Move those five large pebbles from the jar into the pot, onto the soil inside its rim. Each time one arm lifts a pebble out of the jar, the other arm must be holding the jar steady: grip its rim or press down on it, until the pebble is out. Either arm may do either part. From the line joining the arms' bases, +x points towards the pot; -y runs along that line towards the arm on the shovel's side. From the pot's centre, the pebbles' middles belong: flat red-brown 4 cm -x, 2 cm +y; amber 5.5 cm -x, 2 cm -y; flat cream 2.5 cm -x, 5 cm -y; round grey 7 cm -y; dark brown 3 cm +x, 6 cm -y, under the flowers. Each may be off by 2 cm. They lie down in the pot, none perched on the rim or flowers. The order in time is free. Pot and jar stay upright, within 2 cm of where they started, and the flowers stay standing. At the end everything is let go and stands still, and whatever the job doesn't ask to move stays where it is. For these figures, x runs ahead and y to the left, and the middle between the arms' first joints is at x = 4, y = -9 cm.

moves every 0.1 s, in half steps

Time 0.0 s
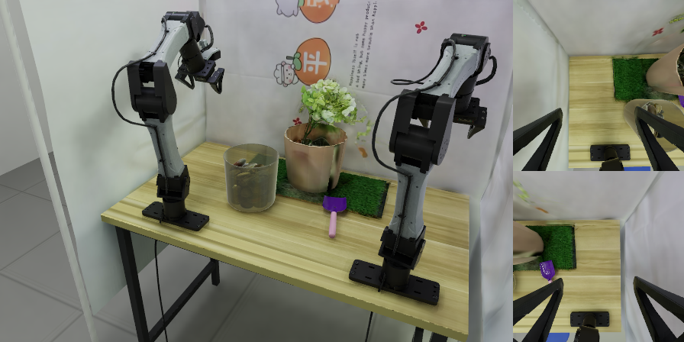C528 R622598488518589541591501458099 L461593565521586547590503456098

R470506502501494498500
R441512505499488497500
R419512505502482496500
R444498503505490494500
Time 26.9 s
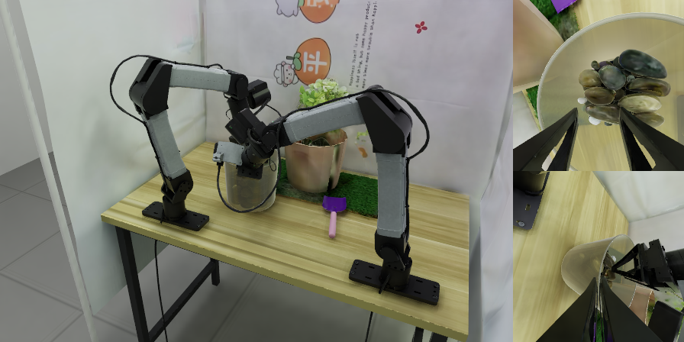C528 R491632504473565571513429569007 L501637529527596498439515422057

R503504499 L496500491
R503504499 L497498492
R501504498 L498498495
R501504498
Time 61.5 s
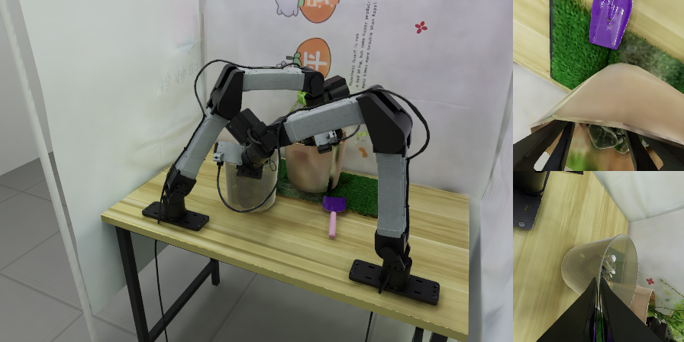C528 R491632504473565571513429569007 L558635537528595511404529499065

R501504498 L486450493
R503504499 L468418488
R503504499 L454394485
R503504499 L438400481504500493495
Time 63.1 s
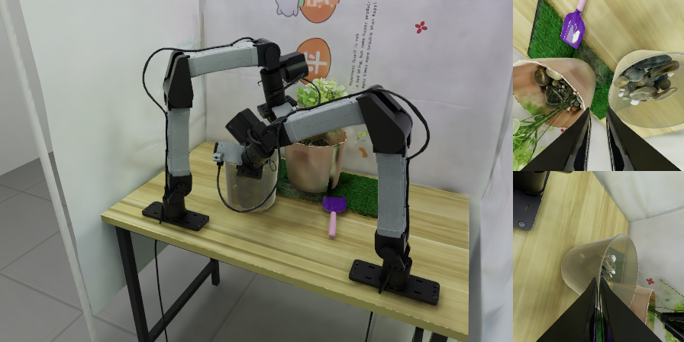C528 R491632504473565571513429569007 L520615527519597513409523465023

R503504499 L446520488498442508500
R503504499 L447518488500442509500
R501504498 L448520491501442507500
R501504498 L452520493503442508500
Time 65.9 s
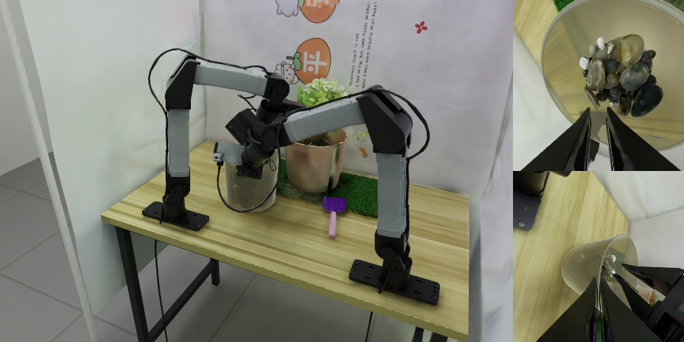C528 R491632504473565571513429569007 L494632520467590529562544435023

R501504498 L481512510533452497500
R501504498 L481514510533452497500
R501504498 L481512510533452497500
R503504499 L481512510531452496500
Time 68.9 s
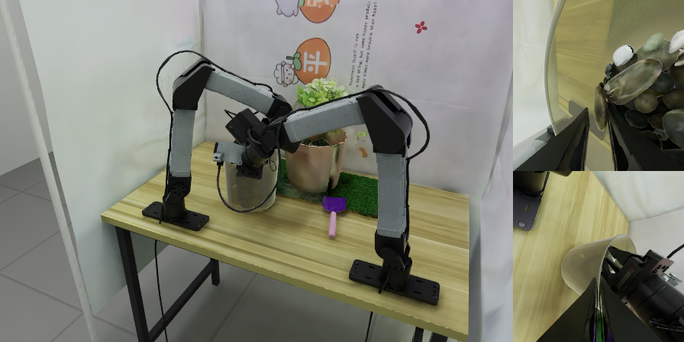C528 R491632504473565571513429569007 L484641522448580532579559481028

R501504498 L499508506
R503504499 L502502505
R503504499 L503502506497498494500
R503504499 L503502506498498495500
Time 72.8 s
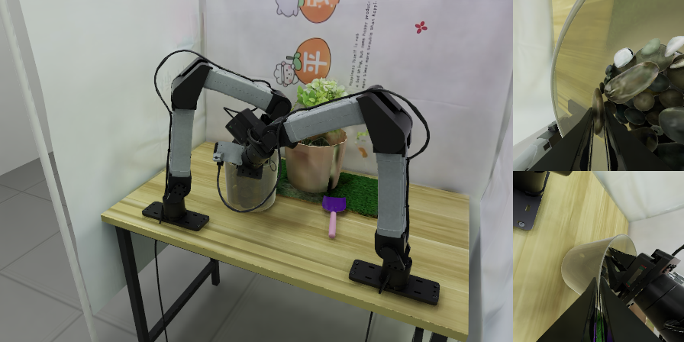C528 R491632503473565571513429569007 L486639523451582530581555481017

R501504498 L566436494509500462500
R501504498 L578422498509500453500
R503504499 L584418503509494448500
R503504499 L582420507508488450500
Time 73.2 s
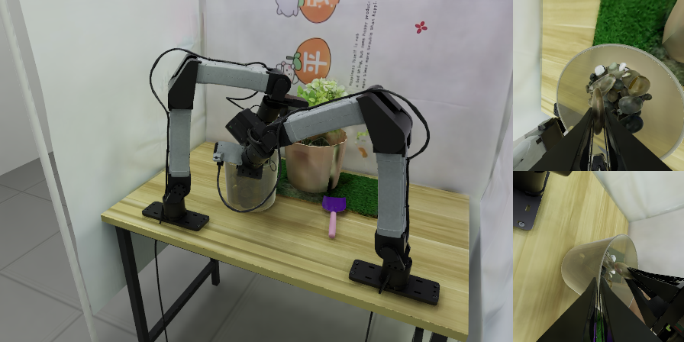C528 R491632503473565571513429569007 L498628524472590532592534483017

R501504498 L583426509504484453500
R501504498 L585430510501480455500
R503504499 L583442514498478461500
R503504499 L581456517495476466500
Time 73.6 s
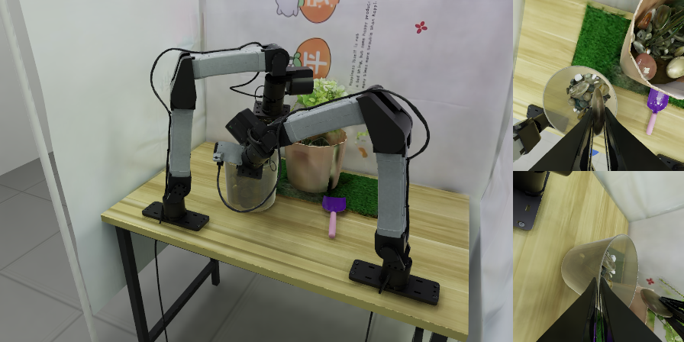C528 R491632503473565571513429569007 L511616526494595532599509492017

R501504498 L577468517492476467500
R501504498 L577470517492476464500
R503504499 L574474518491476461500
R502504501 L576478519491476457500
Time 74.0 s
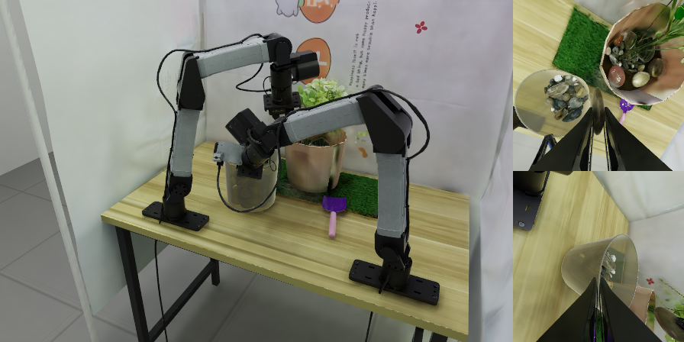C528 R491632503473565571513429569007 L522610529510595529599489503017

R503504499 L568488517487476464500
R501504498 L560492515483476471500
R501504498 L546496511487482482500
R501504498 L545502510483482489500
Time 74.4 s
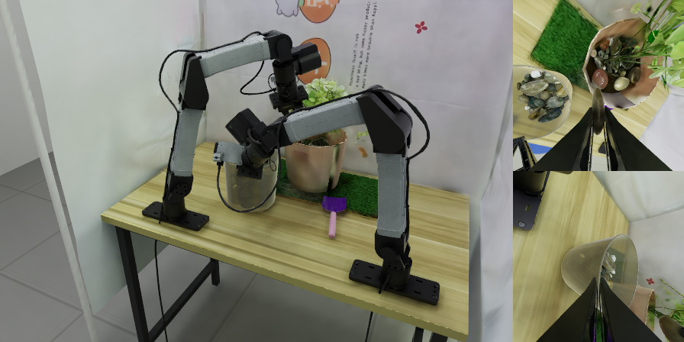C528 R491632503473565571513429569007 L529609532520595525596476514017

R501504498 L543504509481484493500
R503504499 L537506508482484495500
R503504499 L531508505481484497500
R503504499 L529508504480484499500
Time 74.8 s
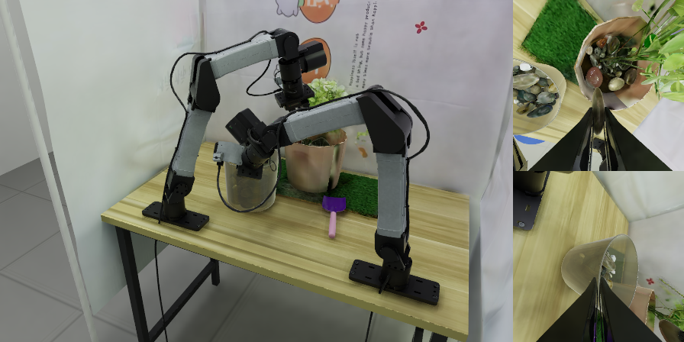C528 R491632503473565571513429569007 L533609534520596519594476523017

R501504498 L529508506479482498500
R501504498 L525510504485486499500
R503504499 L524510501484484487500
R503504499 L524510501483480476500
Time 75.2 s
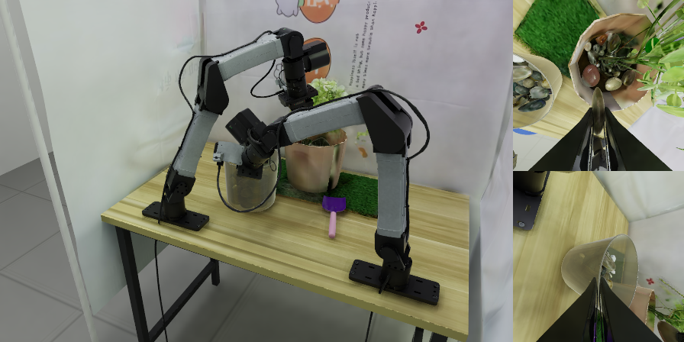C528 R491632503473565571513429569007 L537610535521597513592475531017

R503504499 L518510500483478473500
R501504498 L502498492482478475500
R501504498 L499484488488486480500
R503504499 L499480488491492486500
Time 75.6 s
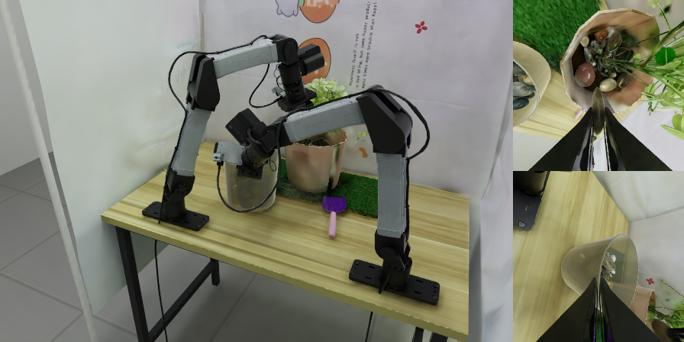C528 R491632503473565571513429569007 L538613536529595510586469541017

R503504499 L503486490496496491500
R503504499 L504490493497496494500
R501504498 L503490495497496494500
R501504498 L503486495498498495500
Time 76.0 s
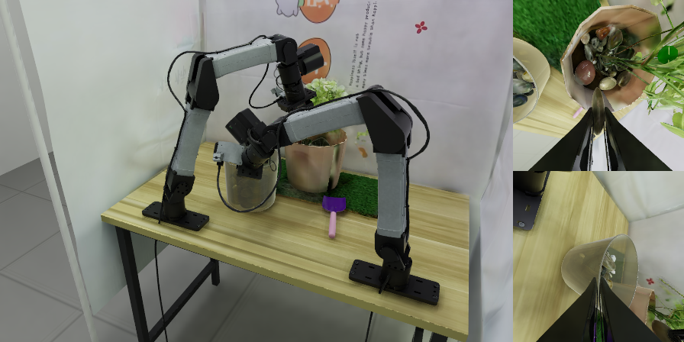C528 R491632503473565571513429569007 L538613535530595509585469543017

R501504498 L502488496498498495500
R503504499 L501490498
R503504499 L501492498
R503504499
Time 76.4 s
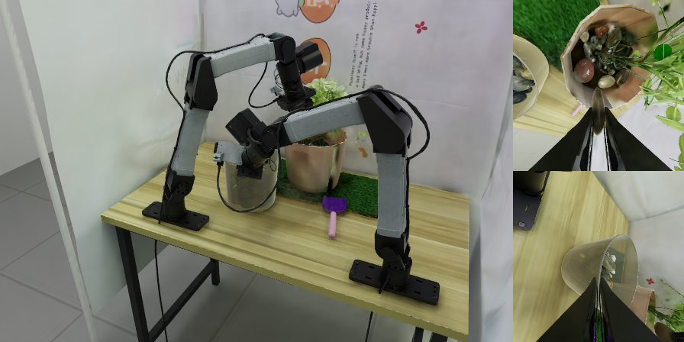C528 R491632503473565571513429569007 L538611535532594508584467544017

R501504498
R501504498
R501504498
R503504499 L507520508
R503504499 L514538516499500502500
R503504499 L511554517497500505500
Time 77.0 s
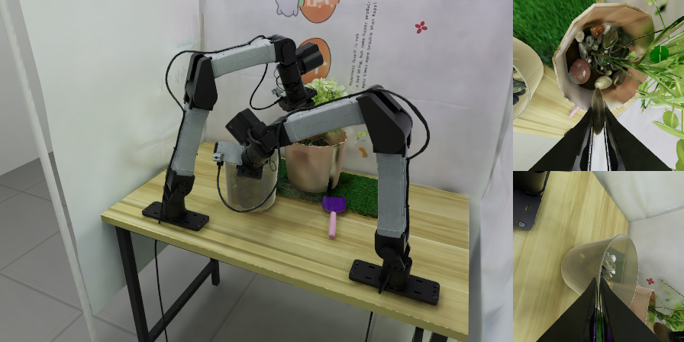C528 R491632503473565571513429569007 L540613537535593509583465544017

R501504498 L509562514496500507500
R503504499 L511568508495502509500
R503504499 L512570504495502509500
R503504499 L514570503495502509500
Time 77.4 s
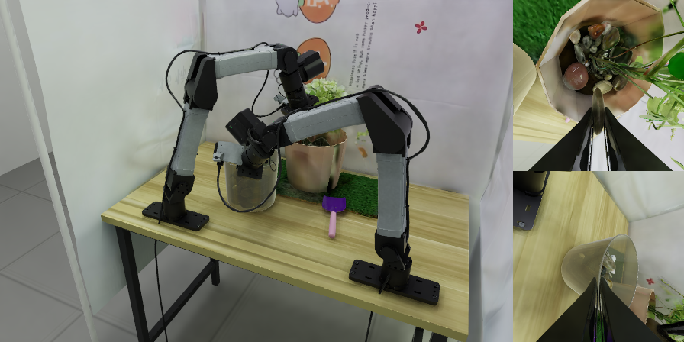C528 R491632503473565571513429569007 L542619538536593509582464545017

R501504498 L511570501497502510500
R501504498 L506560501496502512500
R501504498 L504560500496502512500
R503504499 L509556500497502510500
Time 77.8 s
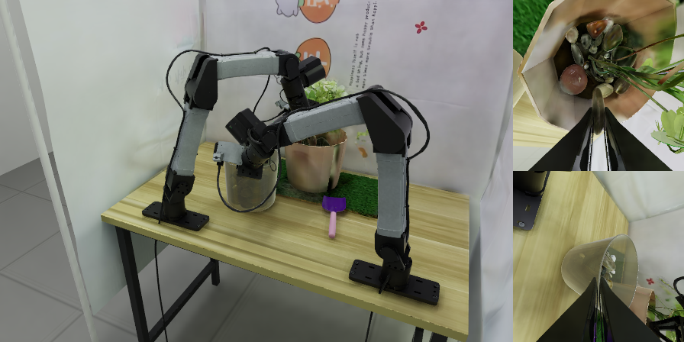C528 R491632503473565571513429569007 L543623539536593509582464545017

R503504499 L507558499496502512500
R501504498 L505558498496502512500
R501504498 L507558499496502512500
R503504499 L505560498496502512500
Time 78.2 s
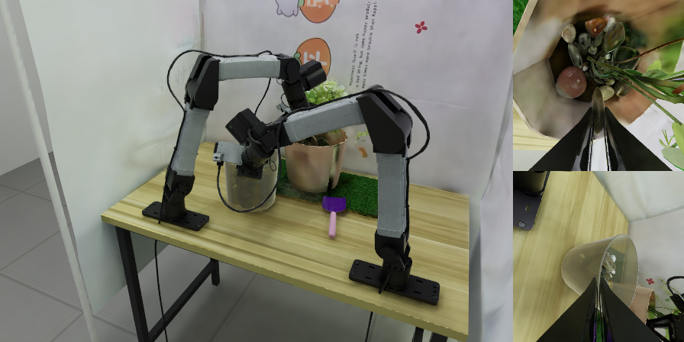C528 R491632503473565571513429569007 L544625539536593510582463545017

R503504499 L506556497496502512500
R503504499 L502550496496502512500
R501504498 L502546496496502512500
R501504498 L502542496496502512500
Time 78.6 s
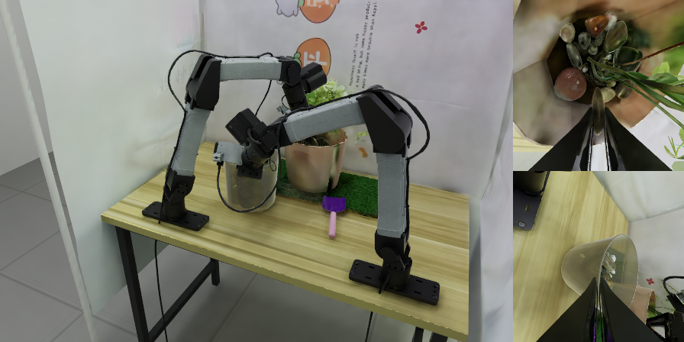C528 R491632503473565571513429569007 L545627539536593509582464545017

R503504499 L502542496496502512500
R503504499 L502542496496502512500
R501504498 L500532496497502510500
R501504498 L500518496
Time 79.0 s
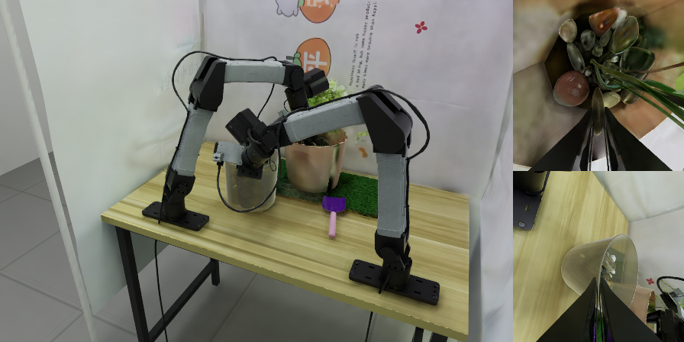C528 R491632503473565571513429569007 L545631540532594508583468545017

R503504499 L500506496
R503504499 L498504495
R503504499 L499502497
R501504498 L499502497
R501504498
R501504498
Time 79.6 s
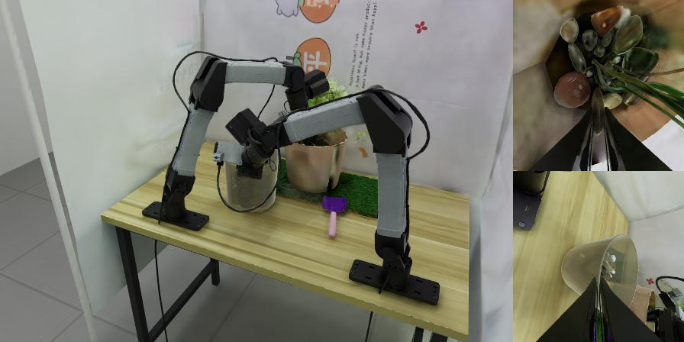C528 R491632503473565571513429569007 L545632539531595507584469545017

R503504499
R502504501
R503504499
R501504498 L500498500501500498514
R501504498 L500498500501500498506
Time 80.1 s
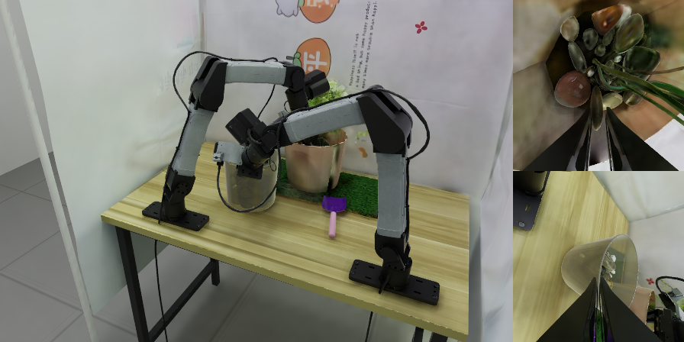C528 R491632503473565571513429569007 L545632539531595507584469545024

R501504498
R503504499
R503504499
R503504499
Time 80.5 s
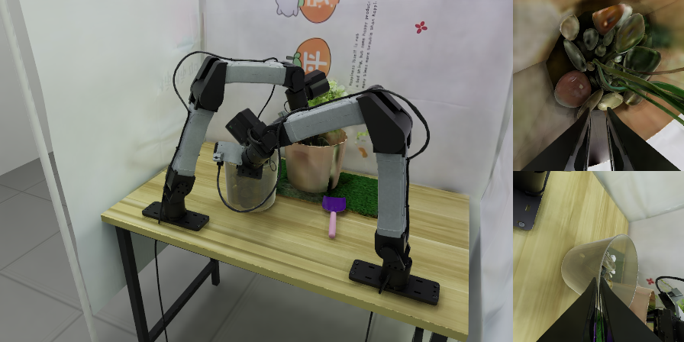C528 R491632503473565571513429569007 L545633539531595507584469545023

R501504498
R501504498 L500496500
R503506499 L500494500
R502504501 L500494500
R503504499 L500494500
R501504498 L500494500
R501504498 L500494500
R501504498 L499494502
R503504499 L499494502
R503504499 L500494500
R501504498 L500496500
R501504498 L499496502
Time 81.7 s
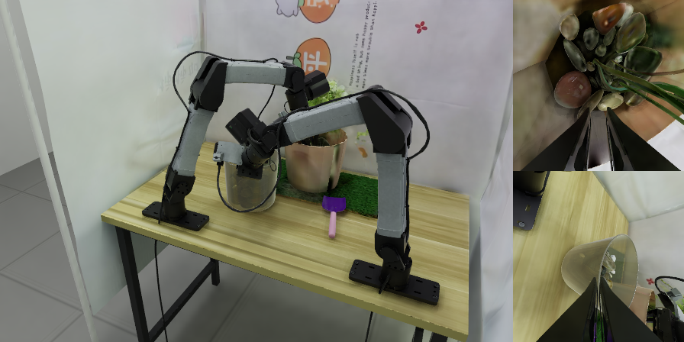C528 R491632503473565571513429569007 L545633539531595507584469545023

R503504499 L500496500
R503504499
R503504499
R501504498
R501504498 L492476498
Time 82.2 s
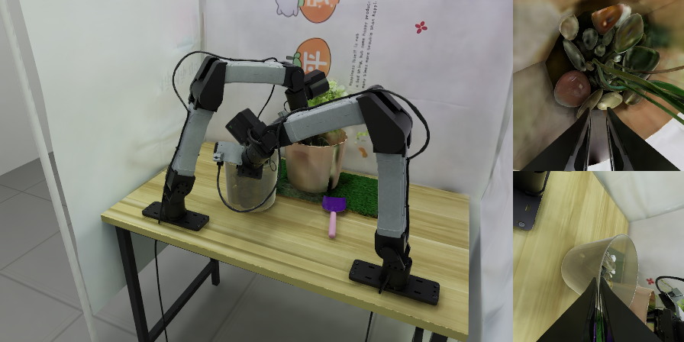C528 R491632503473565571513429569007 L545632539531595507584469545023

R501504498 L481452497
R502504501 L471422491504516500500
R502504501 L469394491509532496500
R501504498 L457398482511544497500
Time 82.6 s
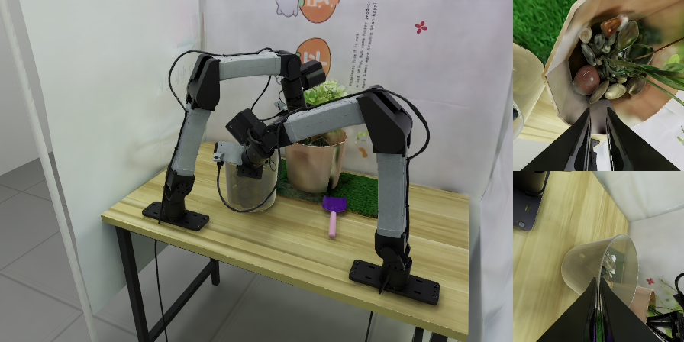C528 R491632503473565571513429569007 L538622536528596505589472537023

R501504498 L448418478511552497500
R501504498 L438454472510554498518
R503504499 L432480469509556500518
R503504499 L426510468509554505508
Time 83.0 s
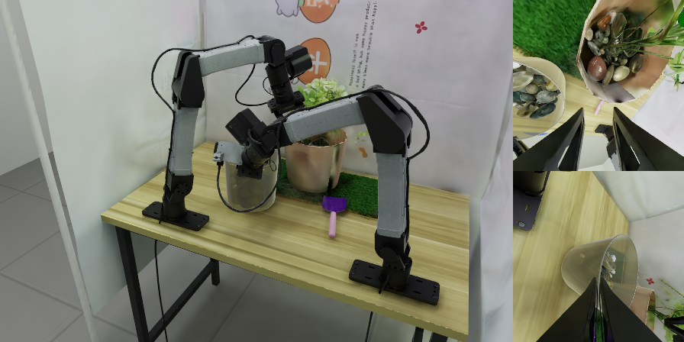C528 R491632503473565571513429569007 L528614530530595503595469510040

R503504499 L430528470508556506500
R501504498 L438538477508556506500
R501506498 L445540480507556504500
R501504498 L450542483508556502500
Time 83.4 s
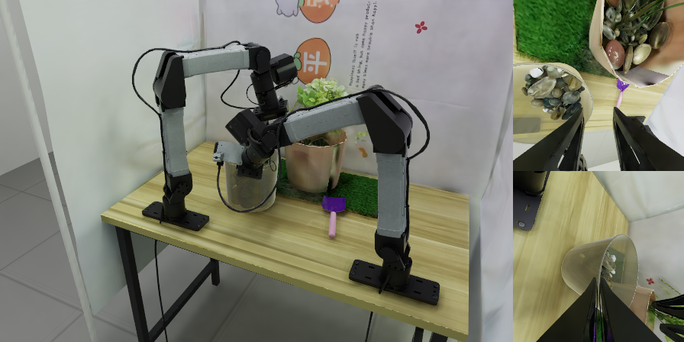C528 R491632503473565571513429569007 L517619525528596499595473482040

R503504499 L455542483506556501500
R503504499 L458542485506556501500
R503504499 L462542487506556501500
R501504498 L467540490506558501500
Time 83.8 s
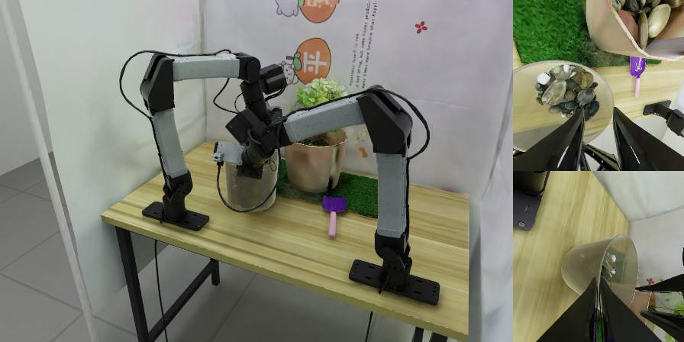C528 R491632503473565571513429569007 L509625522526596496586475456040

R501504498 L471538491504558500500
R501504498 L474536493505558498500
R503504499 L478534495504556497500
R502504501 L486522497502542496500
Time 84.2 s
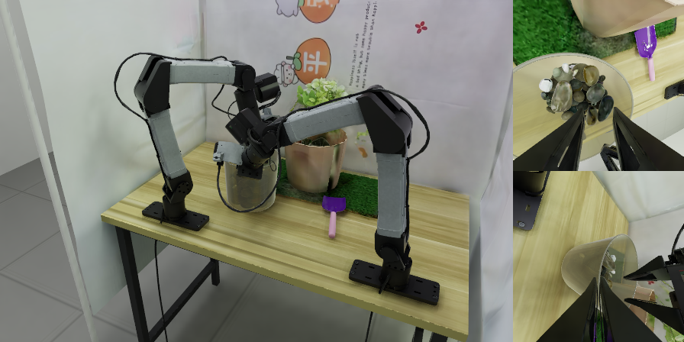C528 R491632503473565571513429569007 L504631521524597492570477433040

R503504499 L489518499502540496500
R501504498 L490518497502540496500
R501504498 L492518498501534498500
R501504498 L494518499499536497500
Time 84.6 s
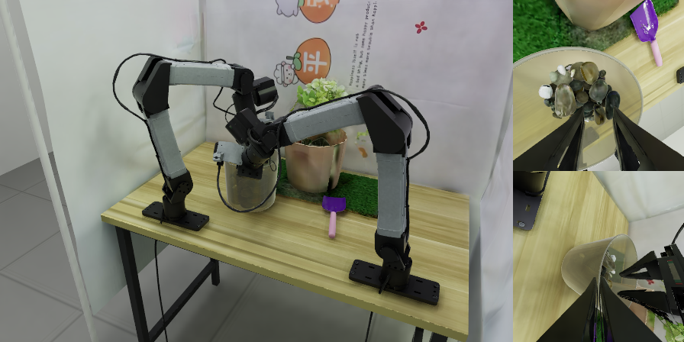C528 R491632503473565571513429569007 L502633520523597489556478420040

R503504499 L495518502500538496500
R503504499 L496516500500534496500
R503504499 L496516498500540496500
R501504498 L496516498500544496500
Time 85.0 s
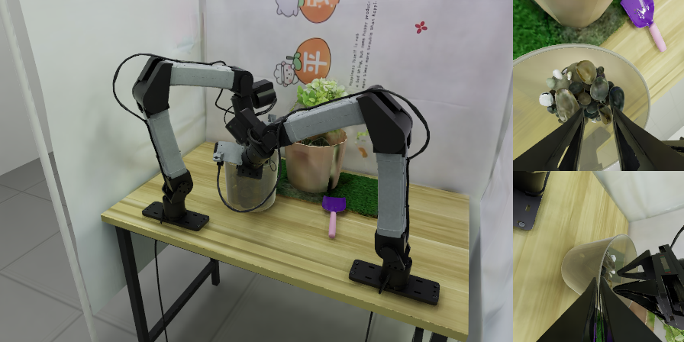C528 R491632503473565571513429569007 L501635520523597487539479411040

R501504498 L498516499500550496500
R501504498 L498516499500552496500
R503504499 L500514500497538496500
R502504501 L500514500496522500500
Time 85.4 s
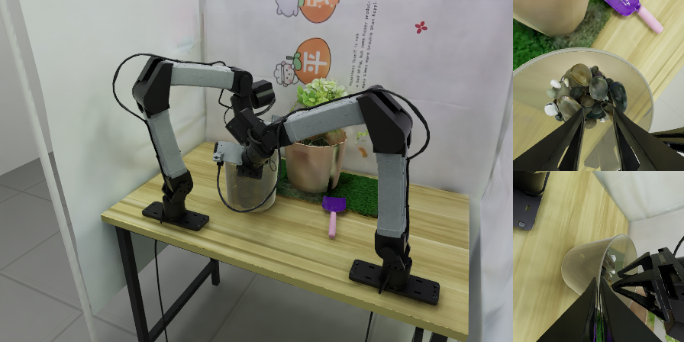C528 R491632503473565571513429569007 L501635521524596486517481403040

R503504499 L501514498492510503500
R501504498 L501516498491504504500
R501504498 L501516498491500504500
R501504498 L500514500490498506500
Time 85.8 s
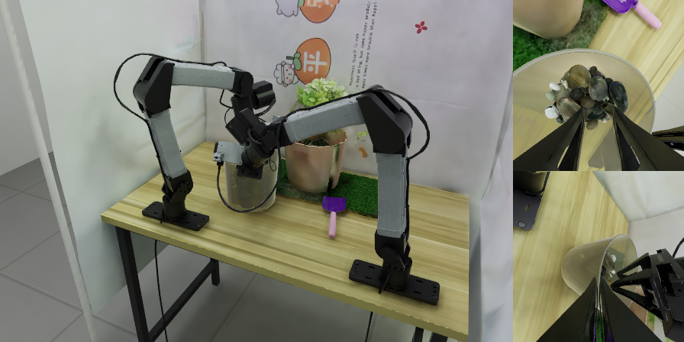C528 R491632503473565571513429569007 L501636520523596484514481403040

R503504499 L500510500491498504500
R503504499 L500506500495498502500
R503504499
R501504498
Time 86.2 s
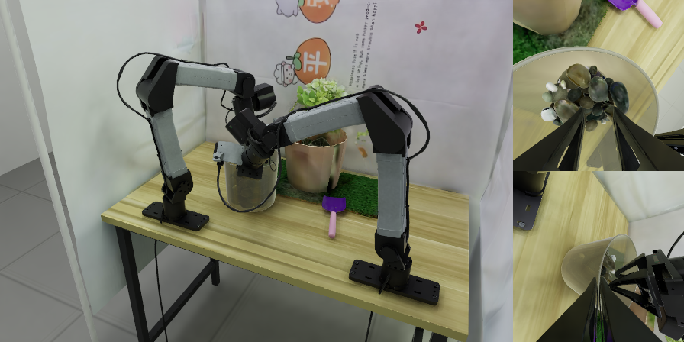C528 R491632503473565571513429569007 L501637520522596481515478404040

R501504498
R503504499
R503504499
R503504499 L505514498
R501504498 L509526496498500499500
R501504498 L509526496
R501504498 L508528493
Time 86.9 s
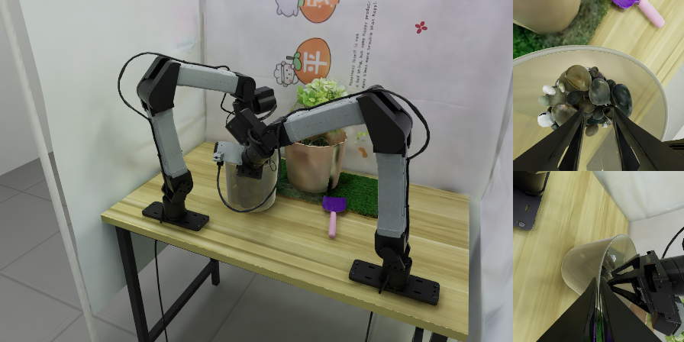C528 R491632503473565571513429569007 L502640521522596481514477404040

R502504501 L510524494
R502504501 L509526491
R501504498 L507518490
R501504498 L507516490
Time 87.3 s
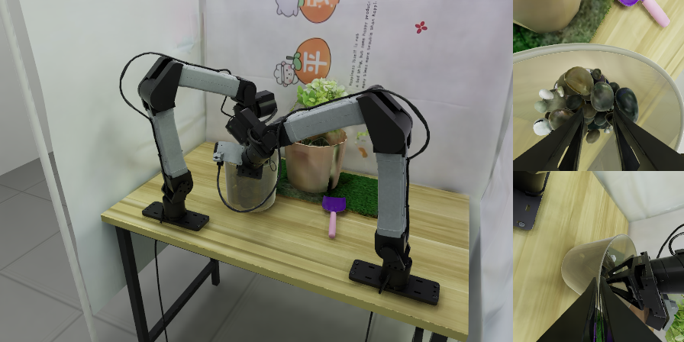C528 R491632503473565571513429569007 L502643521522596481515477404040

R501504498 L508518489
R503504499 L508522489
R503504499 L508522489
R503504499 L507516490
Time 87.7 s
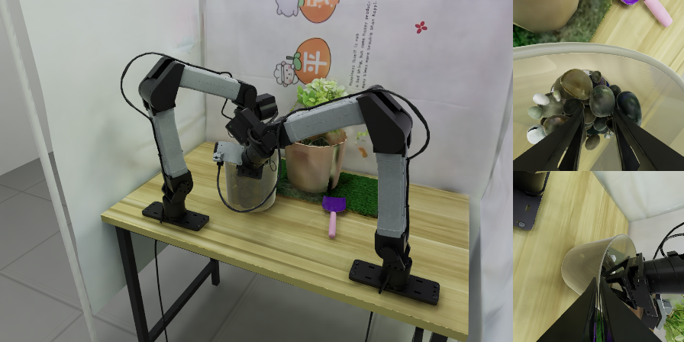C528 R491632503473565571513429569007 L503645520523595481515477404040

R501506498 L505510491
R501504498 L504510493
R501504498 L504510493
R503504499 L504508493
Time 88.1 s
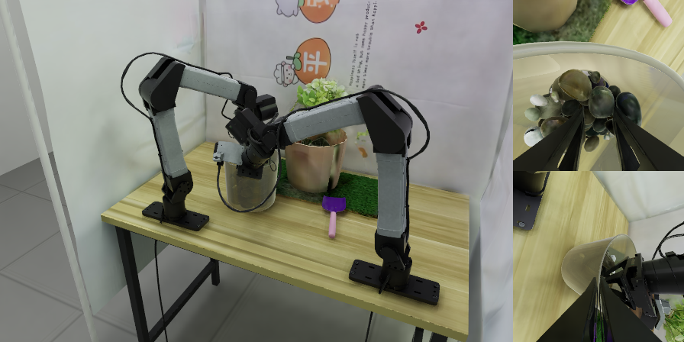C528 R491632503473565571513429569007 L503645520523595480515477404040

R502504501 L505508496
R503504499 L502506496
R501504498
R501504498
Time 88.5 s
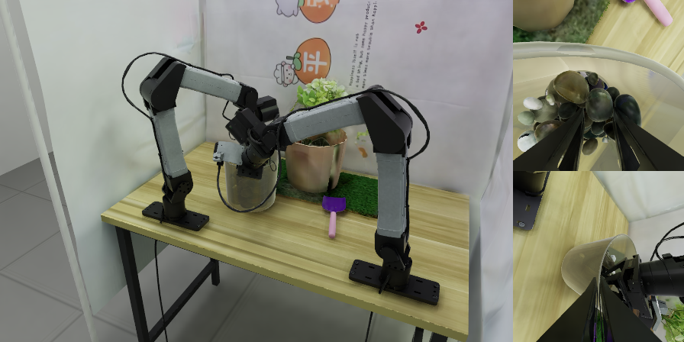C528 R491632503473565571513429569007 L504646519522595480515476404040

R503504499
R503504499
R503504499
R501504498
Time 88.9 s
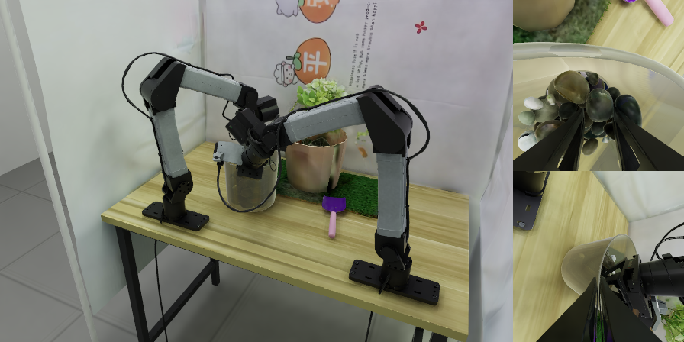C528 R491632503473565571513429569007 L504646519522595480515477404040

R501504498 L500498500501502498495
R501504498 L500498500501502498495
R503504499 L500498500500502500490
R503504499 L499498502502500501490
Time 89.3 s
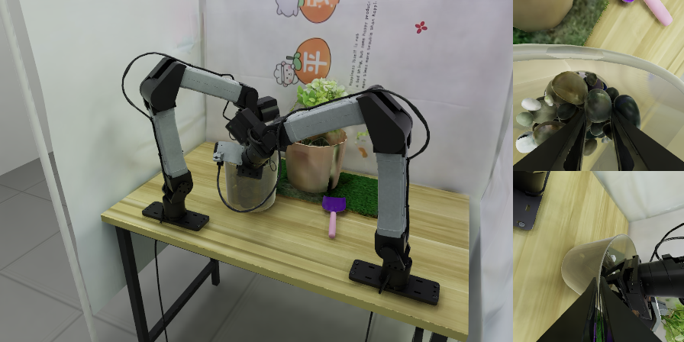C528 R491632503473565571513429569007 L504646519522595480515476404034

R502504501 L501498503503500499490
R501504498 L500498504503500499495
R501504498 L500498504503500499495
R501504498 L501498503502500501495
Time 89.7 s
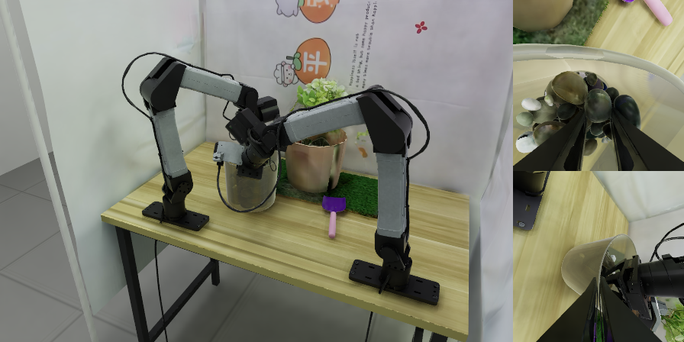C528 R491632503473565571513429569007 L504646519522595480514476404034

R502504501 L499498502500500500505
R503504499
R501504498
R501504498
R501504498
R503506499
R502504501
R503504499
R501504498
R501504498
R501504498
R503504499
R502504501 L498486504
R503506499 L495474506
R501504498 L495446513505506496500
R501504498 L498424517507512490500
